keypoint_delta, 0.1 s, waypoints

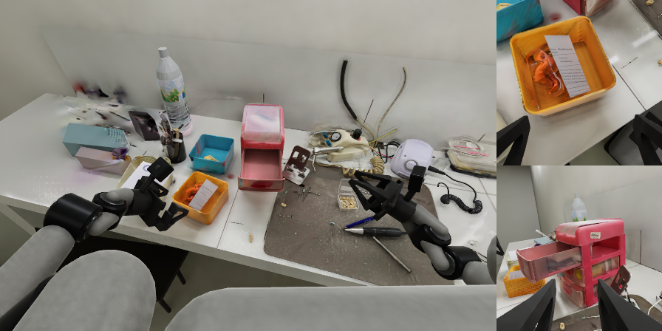R 264 457 397, -76 -19 62, 61 10 78, 35. L -195 518 372, 50 71 50, 71 0 -70, 89. Base. Camera 647, 0 72 70, 100 1 0

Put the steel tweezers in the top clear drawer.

R630505505503614496492583491 L500501500498498501506499496 B500500500
